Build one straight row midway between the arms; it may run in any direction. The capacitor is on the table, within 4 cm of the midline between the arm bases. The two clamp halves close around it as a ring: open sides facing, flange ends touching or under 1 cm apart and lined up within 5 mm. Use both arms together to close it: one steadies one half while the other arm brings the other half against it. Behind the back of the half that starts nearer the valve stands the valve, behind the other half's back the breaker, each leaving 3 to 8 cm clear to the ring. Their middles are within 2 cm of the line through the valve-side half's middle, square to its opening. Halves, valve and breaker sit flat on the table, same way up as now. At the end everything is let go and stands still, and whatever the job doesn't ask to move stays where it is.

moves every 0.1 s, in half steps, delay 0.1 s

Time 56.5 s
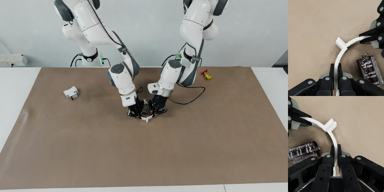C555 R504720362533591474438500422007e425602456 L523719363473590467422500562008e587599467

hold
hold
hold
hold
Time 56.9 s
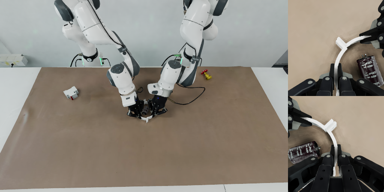C555 R504720362533591474438500422007e425602456 L523720363473591467422500563008e587599467

R500500502500500500517 L500500502500498500517
R500500502500500500517 L500500502500498500517
R500500502500500500517 L500500502500500500517
R500500502500500500507 L500498502500500500507
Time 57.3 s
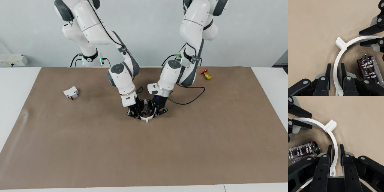C555 R504720362533591474438500422024e425602456 L522720363474591467422500562025e587599467

hold
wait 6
R488472508 L510470512
R478442515 L519440523
R455408531 L541404543
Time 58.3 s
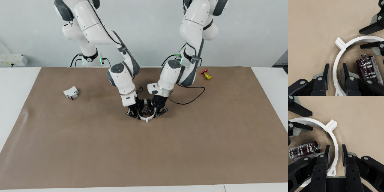C555 R503717362533590473438499422024e423599460 L523716363474591467422500562025e588597471

R435384544 L562378564
R408388561506488504540 L593384591506488498539
R388400570510474506540 L614402612510478494539
R372434574512462510540 L628438626516468493537
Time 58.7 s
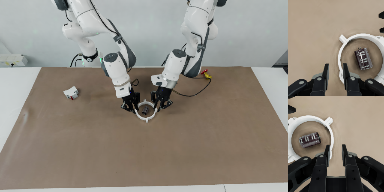C555 R493702367533591474440499420037e418592470 L531702369477592468419500559039e593591482

R364460572512454512540 L638468628518462491525
R366484568510450512538 L644490623518458489513
R370496566510448510527 L646500619518456489500
R372500564510446510515 L644502615520456491500
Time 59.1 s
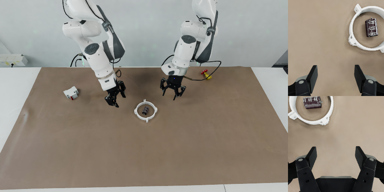C555 R471698375529595485460498408084e412587483 L550697385487596474409499540064e600586500

R372498562508446510500 L642502615520456491500
R372494562506446510500 L640500613520456493500
R374492562506446510500 L638498612518456493500
R372490562504446512500 L636498612518458495500
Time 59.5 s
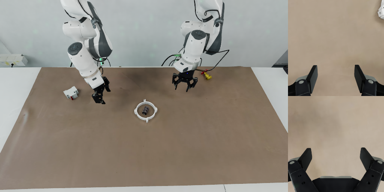C555 R450699383524597495485499401087e408585491 L571698400496599485402499518064e604586514

R368490560502446514500 L636498612518458497500
R366492560502446514500 L634498612520458497500
R366492560500444514500 L634500612520456499500
R366492560500444514500 L630500612518456501500
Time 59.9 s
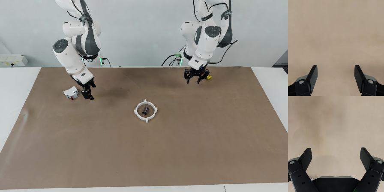C555 R427699391516599501514499401087e406584499 L594697416499600499400499492064e606588527

R366492560497444516500 L629502610518456501500
R366492560497444516500 L627502610518458503500
R366494560496444514500 L625504608518458505500
R374506556496446512500 L617516602516458507500
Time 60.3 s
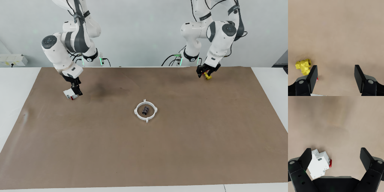C555 R406699399507600502539499408087e404584506 L614697431496599510405500469064e605590535

R380518552496448512500 L607528595516460507500
R415534537496456510500 L574546574514468504500
R445546522494464508500 L544558551510474504500
R476546509494474506500 L517558531508484502500
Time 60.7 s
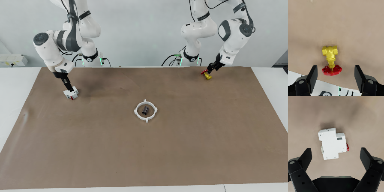C555 R393704405502600501556500417087e402584510 L626702442490598517412499453064e604590537

R490540502496480504500 L506556512504490500500
R494526496498486502500 L500544502
R494514492500490502500 L500532498
R494506488500492502500 L500520498
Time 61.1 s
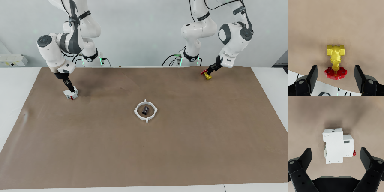C555 R393708406501600500559499420087e402584511 L627707443489598518413500450064e604590536

R494504488500492502500 L500514496
R494504488500492502500 L500512496
R496504488500492500500 L500510498
R496504490 L498508500
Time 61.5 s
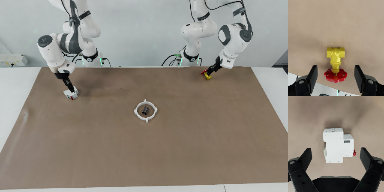C555 R392708406500600499561499421087e402584510 L627708443490598517414500450064e604589535

R496502490 L500506502
R496500492
R496498492
R498496494
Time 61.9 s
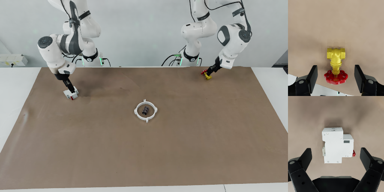C555 R392709405500600499563499422087e402584509 L627708443490598517414500450064e604589534

R498496498
hold
hold
R502500504
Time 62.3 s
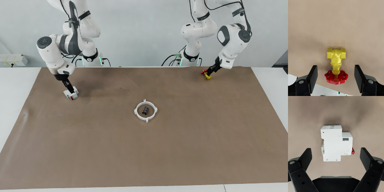C555 R392709405500600500563500422087e402584508 L627708443490598517413500450064e603589534

R502500504
R502500504
R502500504
R502500504
R502500504
R502500504
R502500502
R502498502
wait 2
R502520500 L496522500
R502542498 L494546502
R502556498 L494560502
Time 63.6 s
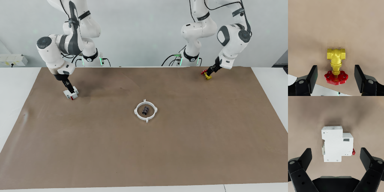C555 R392709405500600500562500422087e402584507 L627710443491598517413500450064e604589533

R502564496 L494566504
R502558494 L496554504
R502546492 L496540502
R502532492 L496526502
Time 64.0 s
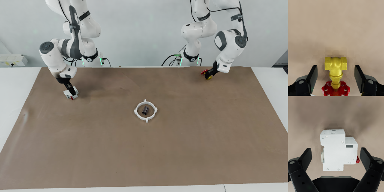C555 R392717405500600501562501422087e402584502 L627719443491598518413501450064e605587528

R502524492 L496516500
R502516494 L496510500500500502496
R502512494 L496506502
R504510494496500500495 L494504502500500502491
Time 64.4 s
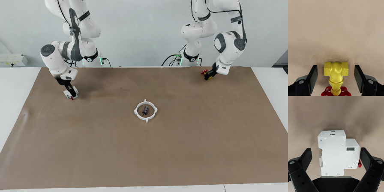C555 R392719405500600502562501422087e402584500 L627720443491598518413501450060e605587525

R504510494496500500495 L496504500498500502495
R504510494496500500492 L496502500498500502491
R504510494 L496504500
R504510496496500500495 L496504502500500502492
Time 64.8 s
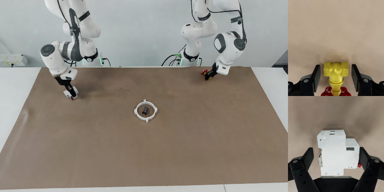C555 R391719405500600501562500422079e402584499 L627721443490598518413501450051e605587525

R504508498 L496504502
R504504500500500500460 L496502500500500502460
R504500500500500500460 L496500498500500502460
R502498500500500500460 L496500498500500500460
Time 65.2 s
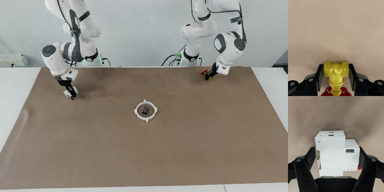C555 R392720404500600500562500422066e401584499 L626721444489598518413500450039e605587525

R500498500500502500460 L496500498500500500461
R500498500500502500460 L496500498500500500461
R500498500500502500460 L496500498500500500461
hold
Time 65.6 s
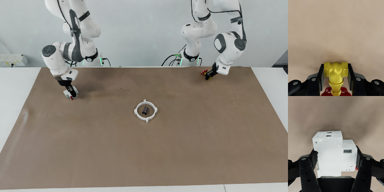C555 R392720404500600500562500422066e401584499 L626721443489598518413500450039e606587525

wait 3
R500482500 L498484498
R500468500 L498470498
R500444500 L498444498
R500418500 L498420498
R502424502 L498422498
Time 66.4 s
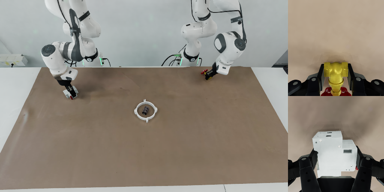C555 R392716404501600500562500421066e401584501 L626718443489598519413500450039e605587527

R500442502 L498436498
R500464506 L498456502
R500480506 L498468506
R500486506 L498474506
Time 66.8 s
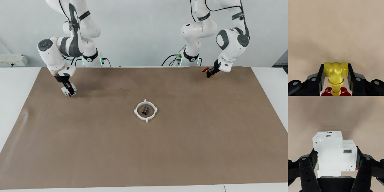C555 R392712404501600499562499421066e402584505 L626714443489598518413499451039e605588530

R500488506 L498476506
R500486504 L500476504
R498486502 L500480500
R498488500 L502488500
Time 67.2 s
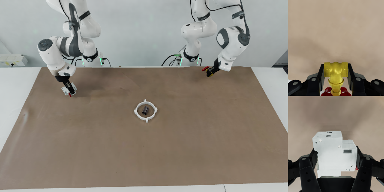C555 R392711405501600500562499421066e402584506 L626711443489598518413499451039e604589532

R496492500 L502496500
L504502500
R496502500 L504506502
R496504500 L504506502
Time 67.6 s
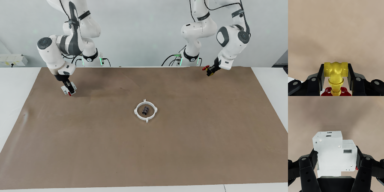C555 R392710405501600499562499421066e402584508 L625710443489598517413499450039e604589534

R496504500 L506506502
R496504500 L506506502
R498504500 L506506502
R498504500 L506506502
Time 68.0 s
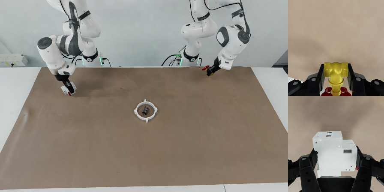C555 R392710405501600500562499421066e402584508 L626710443489598517414499450039e604589533

R500504500 L504506502
R500504498 L504506502
R500504498 L504506500
R500504498 L502504500
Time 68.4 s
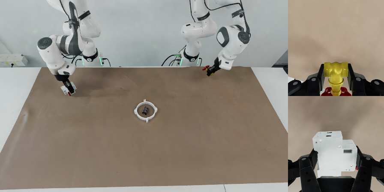C555 R392710405500600500562499421066e402584508 L626711443489598518414499449039e604589533

R500504498
R500504498 L502500498
L504498496
L504498496
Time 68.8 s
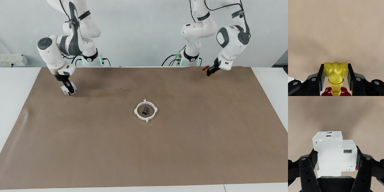C555 R392710405500600500562500421066e402584507 L626711444489598519414500450039e604589533

L504498496
L504498496
L502498498
L502498498
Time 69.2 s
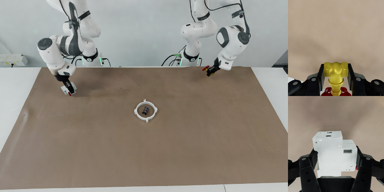C555 R392710405500600500562500421066e402584507 L626711443489598518414500450039e604589532

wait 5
R528496487 L477494477
R559490474 L453490454
R597486457 L418486423
R628484446 L387486400
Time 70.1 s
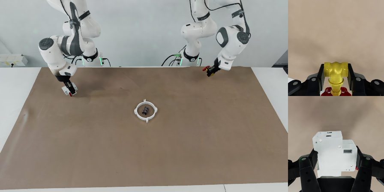C555 R400708400500600499562499421066e402584504 L622709438492598516413501452039e604588529

R644486443 L370492386504496506490
R648490441 L364498380506496506490
R648496443506500496490 L364504380506494506490
R646500443506502496490 L366508380506492508490
